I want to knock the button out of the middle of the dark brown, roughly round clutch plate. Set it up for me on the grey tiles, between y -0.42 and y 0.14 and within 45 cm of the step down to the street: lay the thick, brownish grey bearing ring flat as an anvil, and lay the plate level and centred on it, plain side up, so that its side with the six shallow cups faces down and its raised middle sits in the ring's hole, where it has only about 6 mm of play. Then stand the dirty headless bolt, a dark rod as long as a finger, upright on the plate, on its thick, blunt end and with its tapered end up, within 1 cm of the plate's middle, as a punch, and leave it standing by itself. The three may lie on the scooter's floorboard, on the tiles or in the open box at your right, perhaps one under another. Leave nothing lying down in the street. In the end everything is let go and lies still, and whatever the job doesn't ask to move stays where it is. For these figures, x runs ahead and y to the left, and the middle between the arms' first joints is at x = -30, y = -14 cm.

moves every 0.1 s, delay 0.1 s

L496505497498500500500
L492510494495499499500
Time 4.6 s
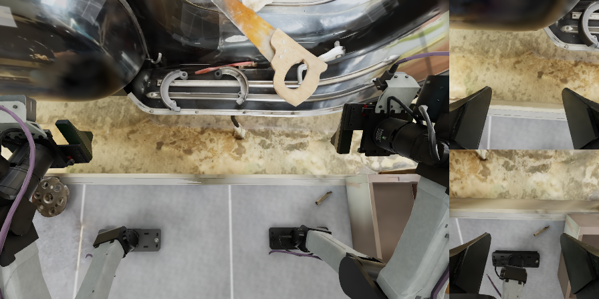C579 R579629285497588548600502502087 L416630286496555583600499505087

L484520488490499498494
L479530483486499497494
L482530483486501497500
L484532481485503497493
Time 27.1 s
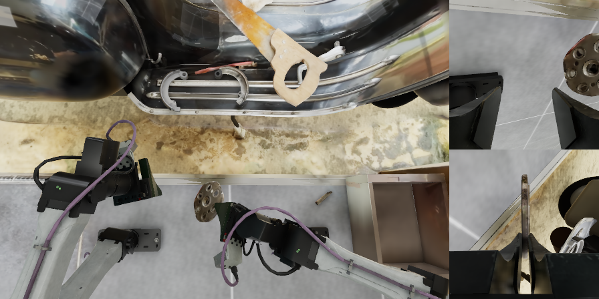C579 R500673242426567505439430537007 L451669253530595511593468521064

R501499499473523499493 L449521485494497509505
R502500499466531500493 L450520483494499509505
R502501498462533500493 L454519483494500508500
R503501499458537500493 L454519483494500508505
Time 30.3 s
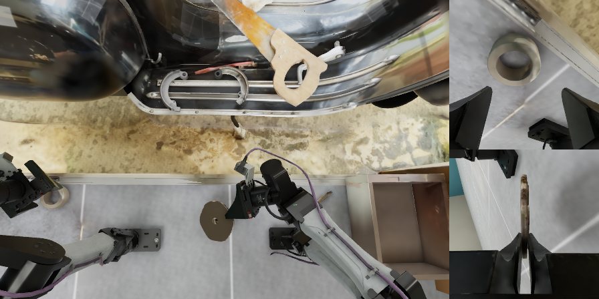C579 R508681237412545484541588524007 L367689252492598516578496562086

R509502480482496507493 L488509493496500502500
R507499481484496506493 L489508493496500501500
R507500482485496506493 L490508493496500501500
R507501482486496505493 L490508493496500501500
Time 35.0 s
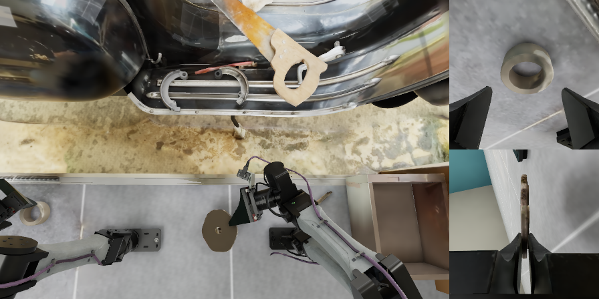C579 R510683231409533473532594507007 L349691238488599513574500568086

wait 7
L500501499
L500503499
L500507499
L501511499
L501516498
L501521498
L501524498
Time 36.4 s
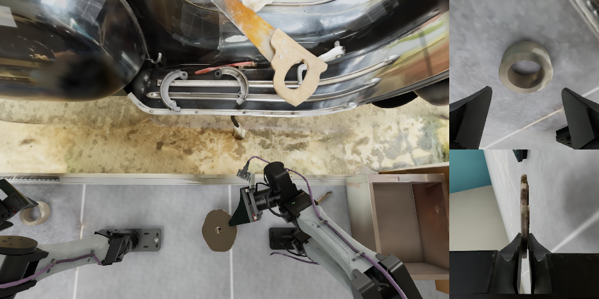C579 R510683231409533473532594507007 L350692238490599512574499568086

L499525500
L497523501
L497523501
L496520501
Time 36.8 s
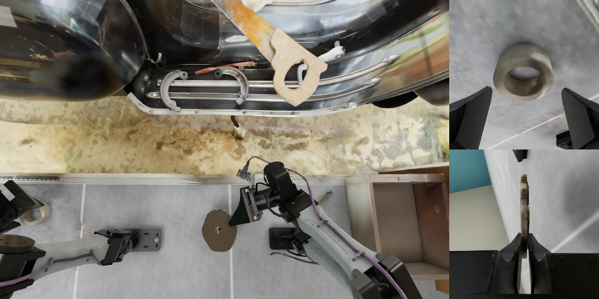C579 R510683231409533473532594507007 L351697237491599512573498568086

L497517501
L497513500
L498511500
L499510500
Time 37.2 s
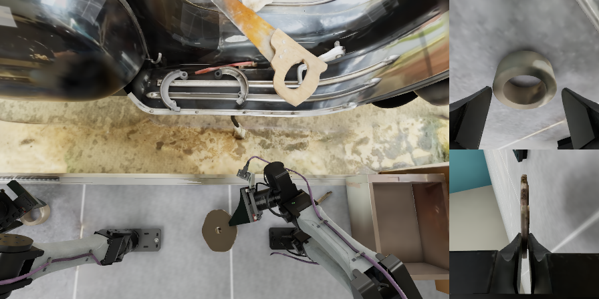C579 R510683231409533473532594507007 L350699237491599512574499568086

L499510500
L500510500
L500509500500500501494
L500507500500500501494
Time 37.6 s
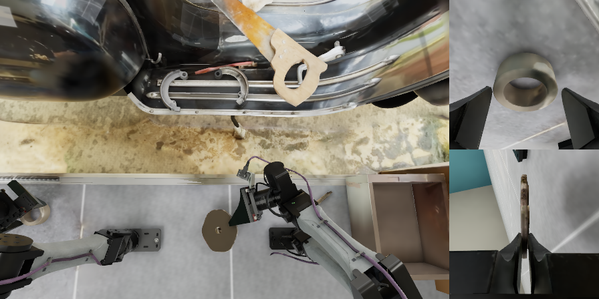C579 R510683231409533473532594507007 L350700237490599512574499568086

L499504500
L498501500
hold
hold
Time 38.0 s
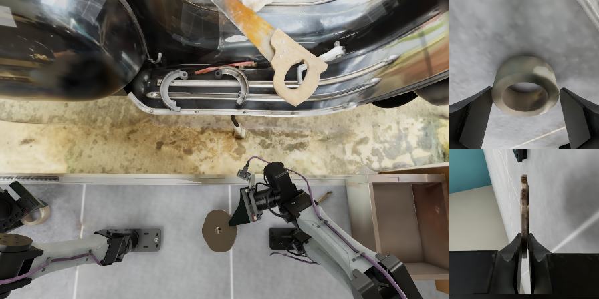C579 R510683231409533473532594507007 L350702237489599512574499568081

L501500500500500500493
L501500500500500500493
hold
hold
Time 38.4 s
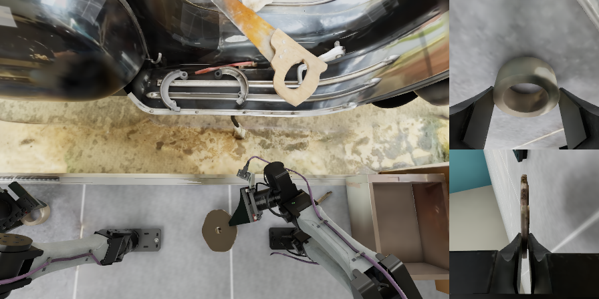C579 R510683231409533473532594507007 L350702237489599512574500568076

hold
hold
L501500500500500500460
L501500500500500500460
L501500500500500500460
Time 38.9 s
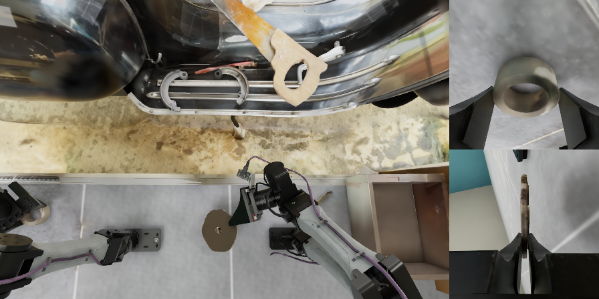C579 R510683231409533474532594507007 L350702237489599512574500568076

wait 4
L501498500
L501496500
L501489500
L501482500
L499473500
L499464500
L499460500
L495457501
L492462502501500504490
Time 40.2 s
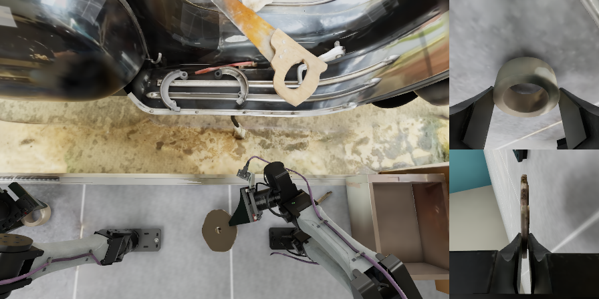C579 R510683231409533474532594507007 L351700237492599511574498568076

L493468502501500504490
L494473501501500504490
L494474501501500504490
L493474502501500504490
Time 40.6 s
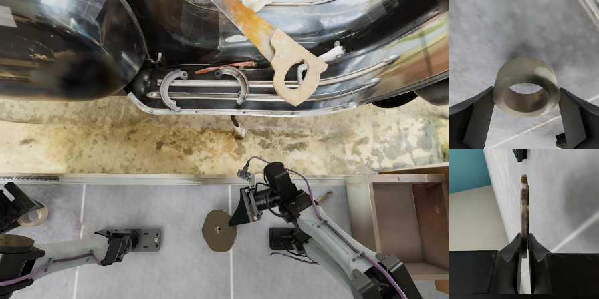C579 R510683231409533474532594507007 L351697237492599511574498568076

L493474502501500504490
L492477502501500504490
L495485501501500503490
L499494500
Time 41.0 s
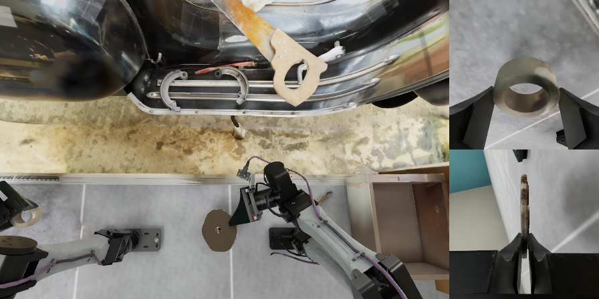C579 R510683231409533474532594507007 L349691237488598513574500568076

hold
hold
L498502500
L497502501
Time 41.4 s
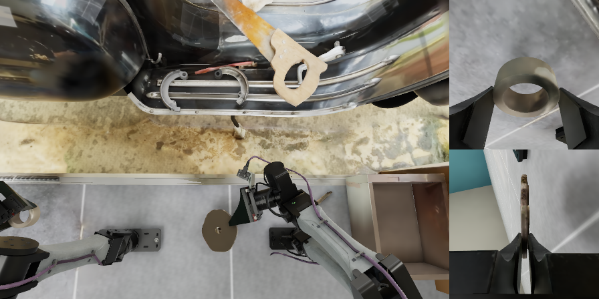C579 R510683231409533474532594507007 L350690237489599512574500568076

L497502501
L498502501
L498502501
L498502501
L498502501
L498502501
L504502504
L511502506
L525501512
L538502516
L543500517
L543499516
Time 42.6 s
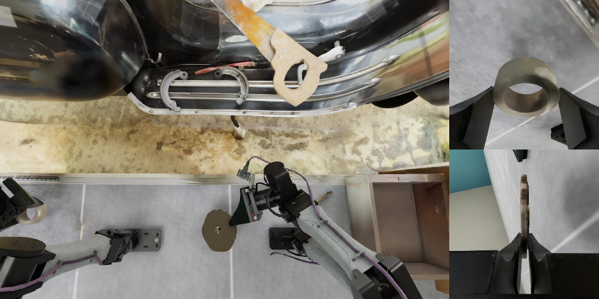C579 R510683231409533474532594507007 L356691240490599513576499566076

L543500514500496501490
L546502513499496501490
L536502509499496501490
L535502507498495501490
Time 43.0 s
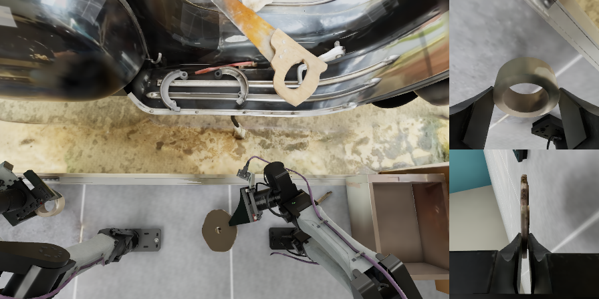C579 R510683231409533474532594507007 L370689246491599515577498564076

L537503506498494501490
L545504507498495500490
L538504505498495500490
L537503503498494500490
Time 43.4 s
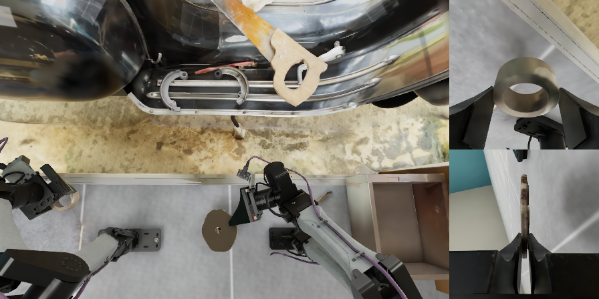C579 R510683231409533474532594507007 L383688251490598516578498562076

L540504501497494500490
L547505501496494500490
L539505499496494499490
L540505495496493498490
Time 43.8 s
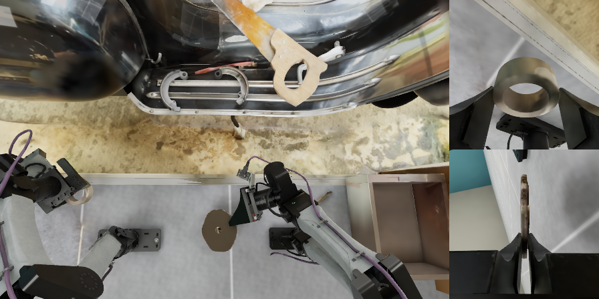C579 R510683231409533474532594507007 L394687256489598519579497561076

L542506493495492499490
L549506493494493499490
L540506491495493498490
L538507489494492499490
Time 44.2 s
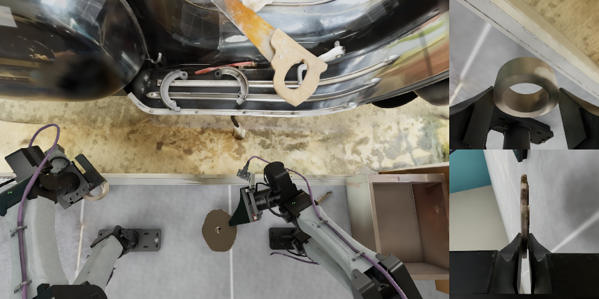C579 R510683231409533474532594507007 L407686258490598520580496560076

L538507488494491500490
L546507490494493500490
L534507488495492500490
L531508486494490500490
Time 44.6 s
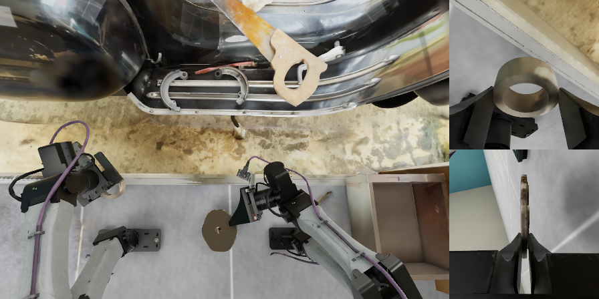C579 R510683231409533474532594507007 L418685259492598520581495559076

L532508486494490501490
L539507487494492502490
L543507487495492502490
L540507486495490503490
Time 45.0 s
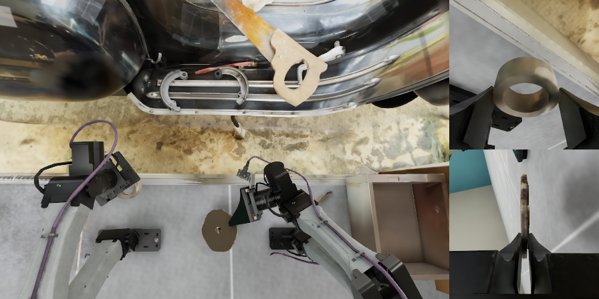C579 R510683231409533474532594507007 L431685259493598518581494559076

L538507488496489503490
L536506489496489504490
L535506491497489504490
L536504494498489504490
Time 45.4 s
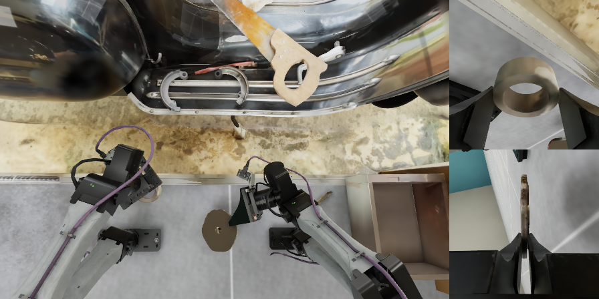C579 R510683231409533474532594507007 L448687255494599515581496558076

L524501497500489504490
L524502498500490504490
L527503496500491505490
L534505495500493505490
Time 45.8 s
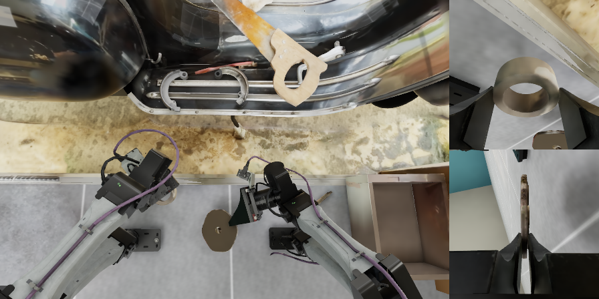C579 R510683231409533474532594507007 L458686254494599514580496560076

L527504496500493504490
L525508497501491504490
L527511497502492504490
L532514497502493504490
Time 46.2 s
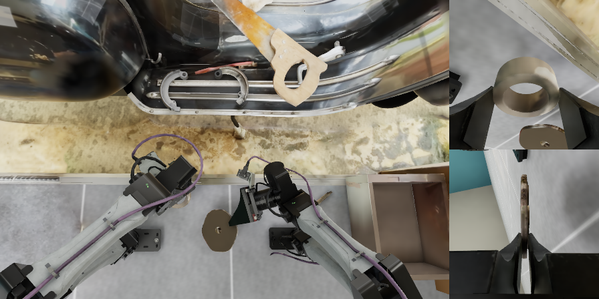C579 R510683231409533474532594507007 L469688251493599512579498561076

L531522498503494503490
L528528503504493501490
L517530505505494501490
L509529506505495501490
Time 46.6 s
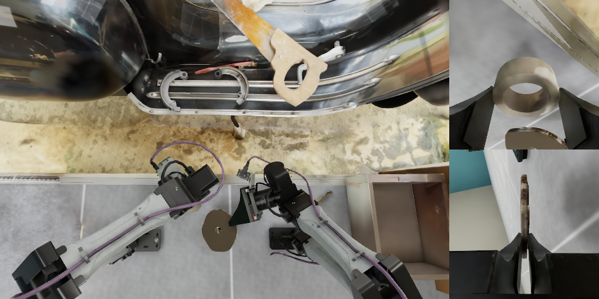C579 R510683231409533474532594507007 L479694249491599511579501561076

L500525505504495502490
L494524501503496503490
L492520500502497504490
L491517499502497504490
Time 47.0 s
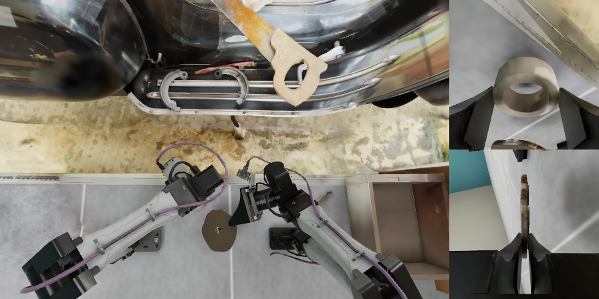C579 R510683231409533474532594507007 L483698250493599512577497563076

L491514499502497504514
L490513498502497505513
L489512498501498505512
L489512497501498506500
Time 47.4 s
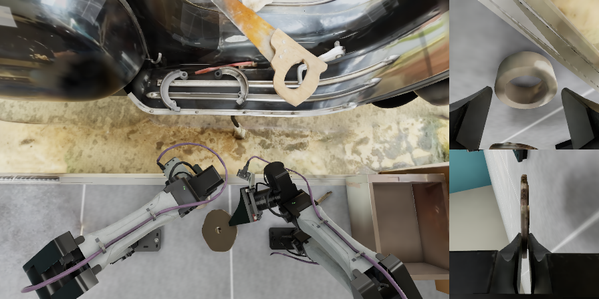C579 R510683231409533474532594507007 L483699250494599513577496564086

L489512497501498505500
L491509498501499505500
L494506499500499503500
L495503499
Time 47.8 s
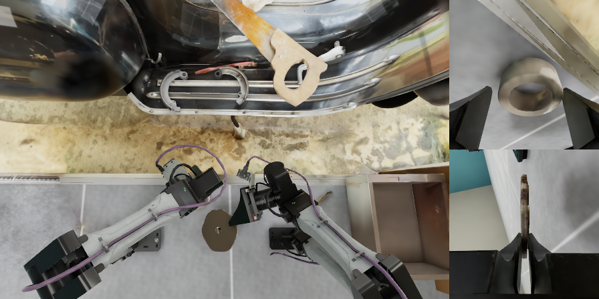C579 R510683231409533474532594507007 L482701250491599515576497565086

L495502498
L496501498
L496501497
L496498497
L496496497
L496487498
L496479498
L491468501498498501500
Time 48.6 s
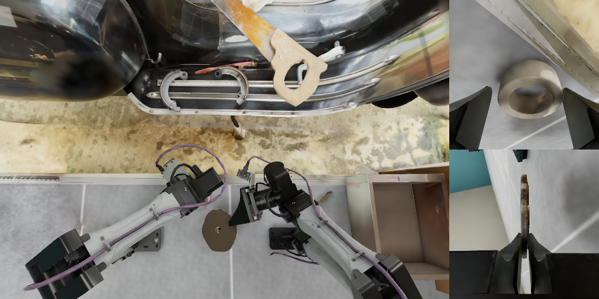C579 R510683231409533474532594507007 L482701250490598515576497565087

L487458504498496501500
R497499504 L478455509497492499500
R494498508500501501493 L470456513496489497500
R493498510 L472465511495491497500
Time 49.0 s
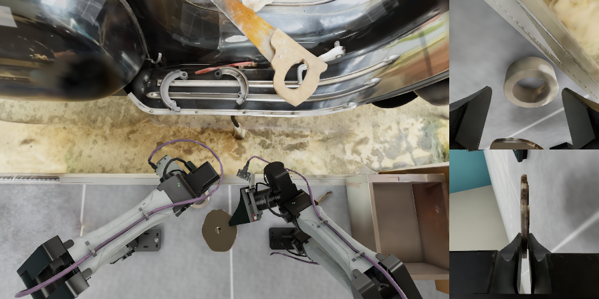C579 R510683231409533474532594507007 L477694253488598513571499571087

R486495519500503502493 L473469509494491495500
R479492527500504503493 L474470508494491493500
R475489532501505504493 L474471508495491492500
R470486537502506506493 L472469507496490490500
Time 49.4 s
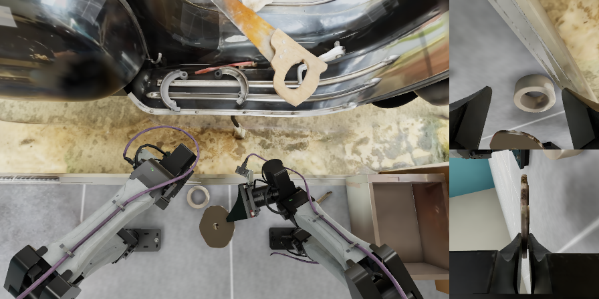C579 R507683236408531476531595504007 L463688259486599506556503583087

R467484539502507507493 L472468505497490489500
R468485537502507507493 L476469503498491490500
R467488538502507508493 L476469501499491489500
R467491537502507509493 L477470499499491489500
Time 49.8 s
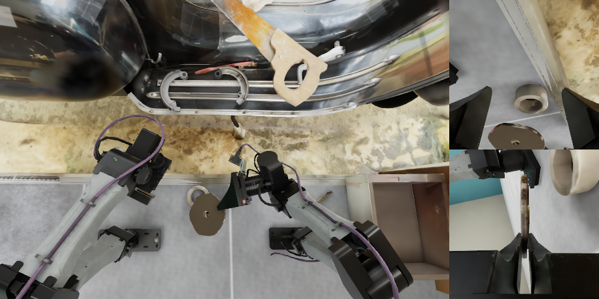C579 R501681244406526479527596501007 L453684262489599501543504590087

R473494530502506507493 L485473499500494490500
R477501525504505506493 L492476498501497491500
R481505522505505506493 L499478498502500492500
R483509519504504505493 L501480499502500492500
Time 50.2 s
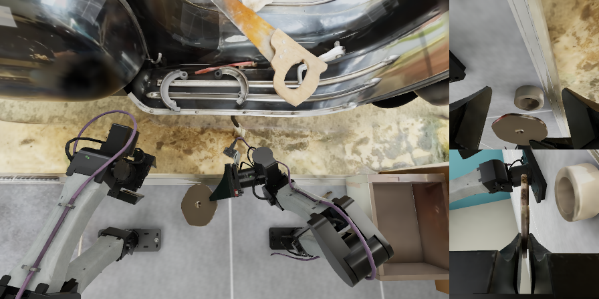C579 R495682250404521482522598497007 L446680262493600498533505594087

R486510516504504504493 L503481501503501493500
R488507514506504504493 L506482502503502494500
R489506512506503504493 L507483502504503494500
R491507511506503503493 L507483502504503494500
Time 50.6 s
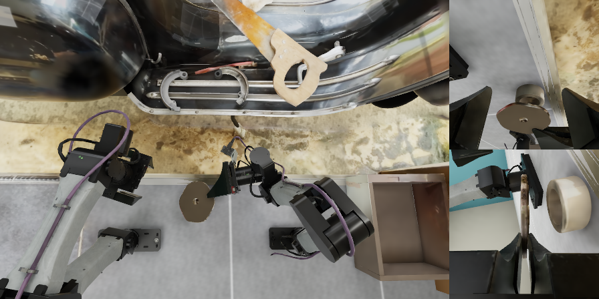C579 R493686252403519483520598496007 L444680261494600496531505595087

R491508510505503502493 L507484502504503494500
R492506509505503502493 L506486502503502495500
R492507509504503502493 L504492501502501497500
R493508509504503501493 L502497499
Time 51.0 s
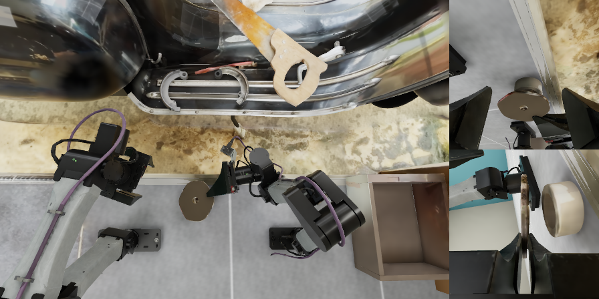C579 R493688253403518483519598498007 L446676262498600500533501594087

R493508508503503501493
R493505508503503501493
R493503508503503501493
R493502508503503501493
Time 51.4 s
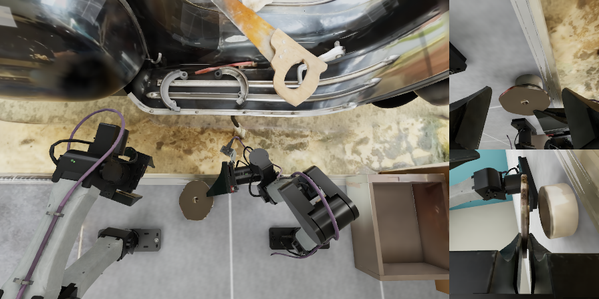C579 R493690253403518484518598498007 L446675261500600500534501594087

R493502508503503500493
R494503507503503500493
R494503507502503500493
R496502505
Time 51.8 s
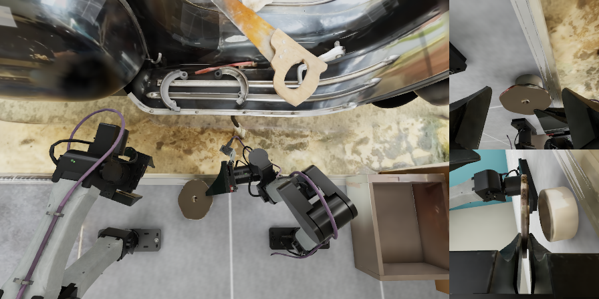C579 R492690254403517485518598499007 L446675261500600500534501594087

R498501504
R499499502
hold
hold
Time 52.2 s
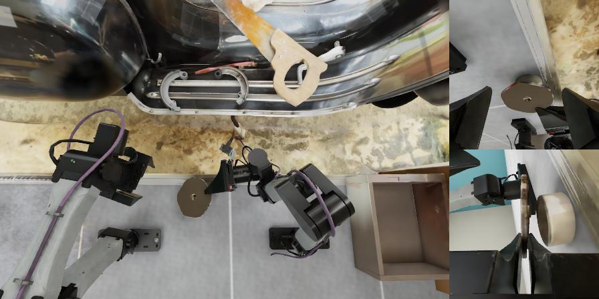C579 R491691255402518487518598500007 L446675261500600500534500594087

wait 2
R501500500
R502500499
R504501499
R507503499
R509504499
R510505498
R510507497
R510508496
R509508495
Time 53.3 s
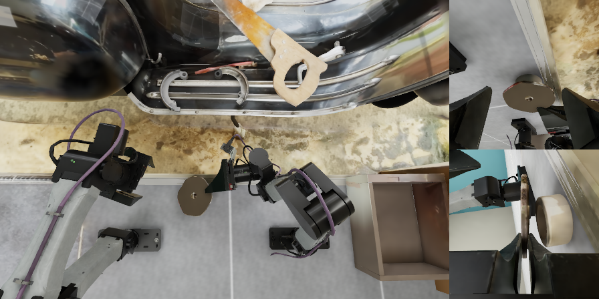C579 R492692256402518488518598500007 L446675261500600500534500594087

R508507494
R508506494
R508506494
R508505494
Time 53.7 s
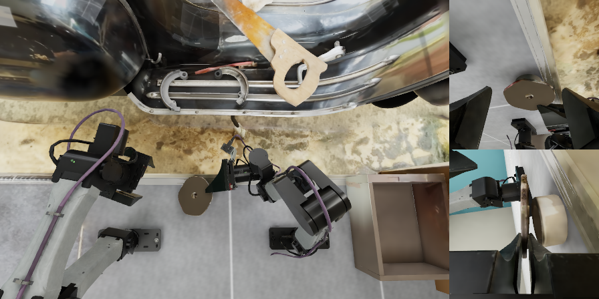C579 R492693256402518488518598500007 L446675261500600500534500594087

R508505494
R508504494
R508503494
R508503494
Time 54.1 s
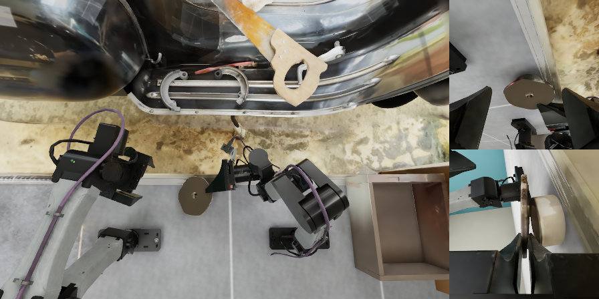C579 R492693256402518488518598500007 L446675261500600500534500594087

R508503494
R507503494
R505502495
R502501496
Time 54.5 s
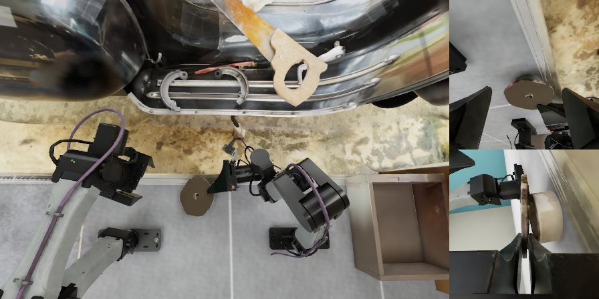C579 R493694255402518487518598500007 L446675261500600500534500594087

hold
hold
hold
hold
R500500501500500500514
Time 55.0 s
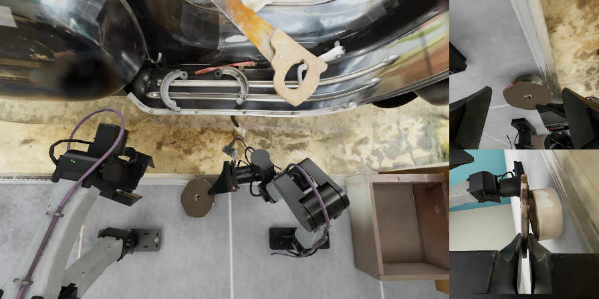C579 R494694254402517486517598500007 L446675261500600500534500594087

R500500502500500500505
R500500502500500500516
R500501502500501499509
R500501503500501499508
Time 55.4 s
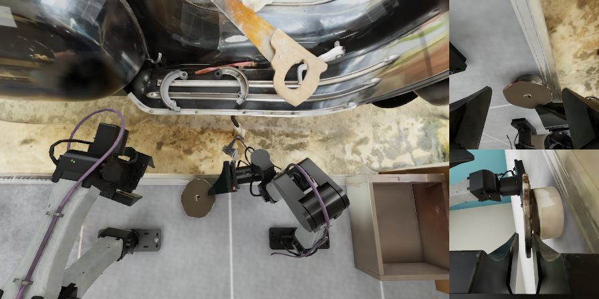C579 R494694254403517485517599500020 L446675261500600500534500594087

R499501503
R499501503
R499501503
R499501503499501499513
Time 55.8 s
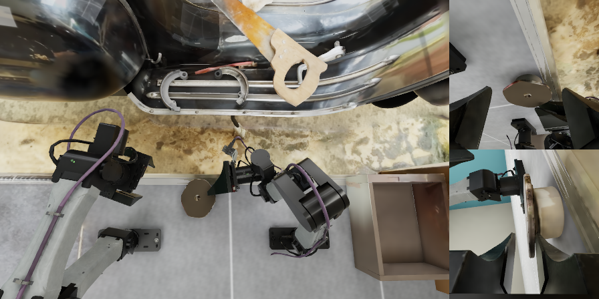C579 R494694254403517485517599501025 L446675261500600500534500594087

R499501503499501499513
R499500503500501499509
R499500503
R499499502
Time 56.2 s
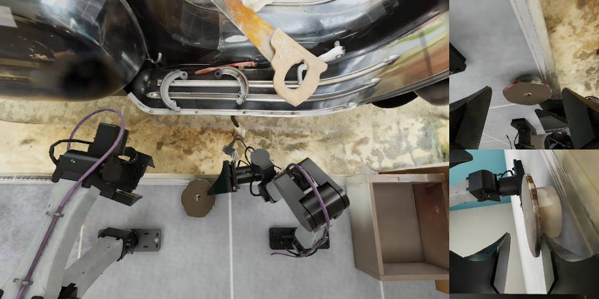C579 R494694254403518485518598500037 L446675261500600500534500594087

R499499502
R500499502
R501499502
R507499503501501500508
